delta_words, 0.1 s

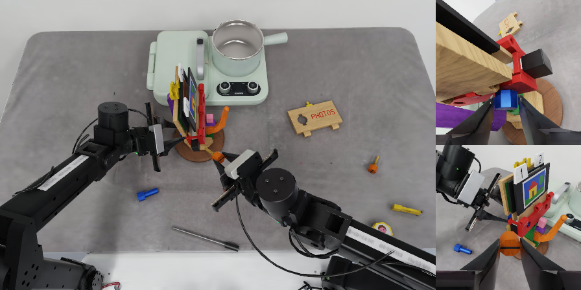R 12 623 250, -62 40 67, 74 2 67, 22. L -94 728 371, 80 45 40, 9 56 -82, 24. Camera 873, 0 91 42, 100 0 0

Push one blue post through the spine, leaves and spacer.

R left 5 up 9 away 5 tipaway 2 ccw 3 tipright 1 close 22 L right 0 tipaway 0 close 5
